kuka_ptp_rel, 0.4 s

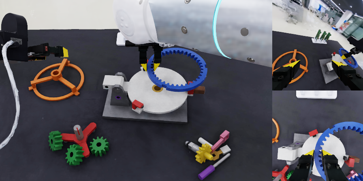R joints 50 -69 -29 73 -10 21 39, 703 -32 135, -1 0 -100, -4 -100 0, 19. L joints 19 -26 -7 113 12 84 26, 708 240 193, 55 -53 -65, -36 -85 39, 85. Camera 128 17 686, 66 0 -75, -4 -100 -3

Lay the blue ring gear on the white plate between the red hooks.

R: PTP_REL {A1 1.70, A2 -2.26, A3 0.31, A4 -1.34, A5 1.62, A6 -0.37, A7 5.63}
R: GRIP(0.0)
